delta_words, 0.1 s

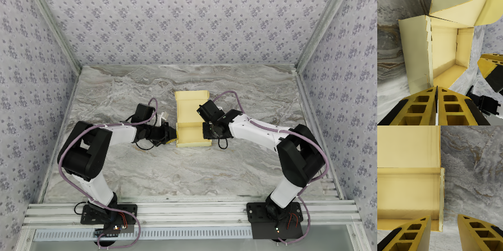R 99 867 491, -7 91 41, 100 4 7, 31. L -51 889 479, 80 59 13, 59 -81 2, 0. Camera 942, 0 86 52, 100 0 0

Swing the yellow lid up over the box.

R right 29 up 33 away 10 tipnear 3 ccw 4 tipleft 12 open 10
